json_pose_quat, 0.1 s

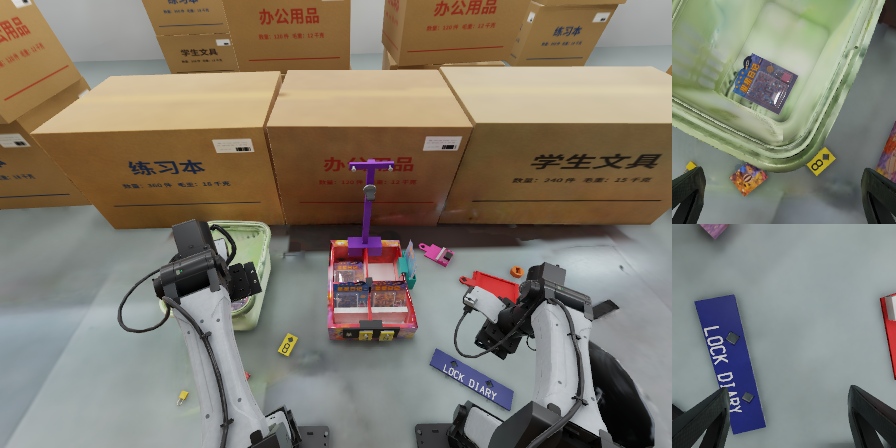R 198 -281 146, 23 11 -97, 73 -67 10, 75. L 247 313 273, 42 17 -89, 38 -92 0, 95. Camera -71 69 822, 68 1 -73, -1 -100 -2
{"right": {"position": [0.198, -0.281, 0.146], "rotation": [0.001, -0.905, -0.406, -0.129], "gripper": 0.075}, "left": {"position": [0.247, 0.313, 0.273], "rotation": [0.045, -0.954, -0.191, -0.227], "gripper": 0.095}}

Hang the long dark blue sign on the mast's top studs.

{"right": {"position": [0.162, -0.276, 0.112], "rotation": [0.028, -0.889, -0.446, -0.098], "gripper": 0.076}, "left": {"rotation": [0.045, -0.954, -0.191, -0.228], "gripper": 0.096}}
